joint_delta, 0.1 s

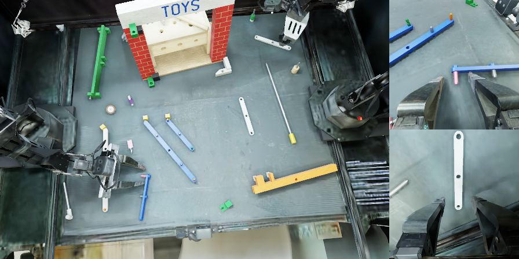R joints -67 -1 42 10 42 -45, 271 -328 43, 8 15 -99, 89 -46 0, 39. L joints -49 21 71 -38 -66 -1, -149 172 11, -16 -89 -43, -98 18 0, 35. Camera -290 14 818, 32 -2 -95, -8 -100 -1

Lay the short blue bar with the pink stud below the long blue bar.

R500500500500500500501 L500501499500499500497
